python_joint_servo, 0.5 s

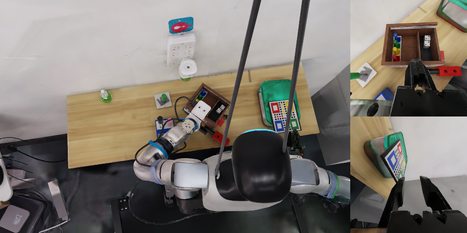R joints 7 -56 69 -2 -1 23 -78, 174 -249 111, 98 -12 -14, 12 -16 98, 29. L joints -16 45 -45 -13 -42 30 8, 254 73 86, 56 -46 -69, -63 -78 0, 0. Camera -71 178 1220, 27 0 -96, 0 -100 0
right.servo_j([0.122, -0.973, 1.206, -0.031, -0.023, 0.399, -1.353])
right.gripper.move(0.029)
left.servo_j([-0.286, 0.779, -0.787, -0.227, -0.737, 0.527, 0.131])
left.gripper.move(0.000)

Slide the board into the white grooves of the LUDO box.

right.servo_j([0.071, -0.633, 1.177, 0.745, -0.282, 0.069, -1.488])
right.gripper.move(0.030)
left.servo_j([-0.280, 0.782, -0.794, -0.223, -0.743, 0.540, 0.129])
